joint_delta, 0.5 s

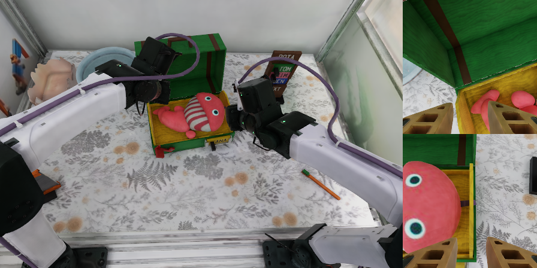R joints 29 83 55 -18 13 13, 365 -144 156, 70 13 -71, 18 -98 -1, 24. L joints -34 107 91 -39 -22 -16, 433 91 175, 63 2 -77, -14 -98 -13, 29. Camera -5 1 702, 48 -7 -88, -4 -100 6

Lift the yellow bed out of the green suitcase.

R499500500501501500501 L493467438478476314501
